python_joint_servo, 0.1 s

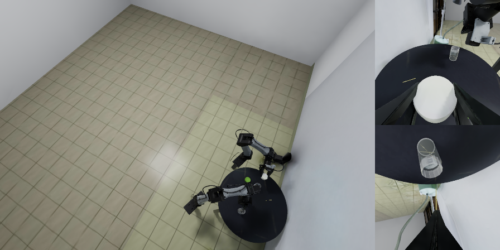R joints 59 112 99 -80 40 -64, 278 -59 561, 53 -37 -76, 76 60 24, 0. L joints 27 61 36 -48 73 72, 228 246 576, 51 -81 -29, -84 -54 2, 48. Camera 40 -434 2056, -36 30 -88, 65 76 0
right.servo_j([1.028, 1.949, 1.721, -1.395, 0.701, -1.113])
right.gripper.move(0.000)
left.servo_j([0.470, 1.059, 0.622, -0.839, 1.268, 1.249])
left.gripper.move(0.048)

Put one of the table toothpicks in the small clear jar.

right.servo_j([1.014, 1.966, 1.716, -1.378, 0.731, -1.138])
left.gripper.move(0.037)
